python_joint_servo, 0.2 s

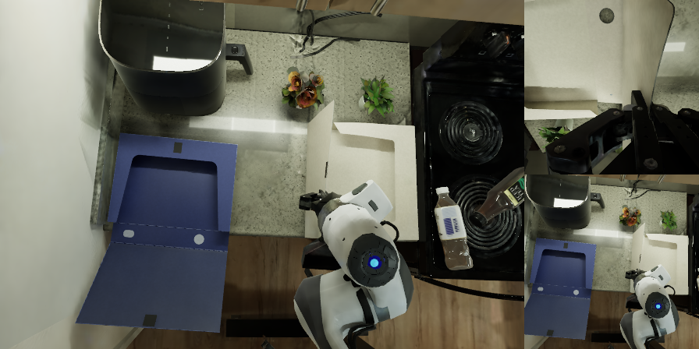R joints -4 -2 16 -135 -12 153 28, 570 111 224, 35 -4 -94, 9 100 -1, 3. Camera 492 315 1050, 15 -8 -99, 0 -100 8
arm.servo_j([-0.075, -0.036, 0.287, -2.361, -0.201, 2.674, 0.482])
arm.gripper.move(0.003)

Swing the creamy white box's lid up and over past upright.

arm.servo_j([-0.079, -0.061, 0.204, -2.419, 0.218, 2.732, 0.077])
arm.gripper.move(0.000)
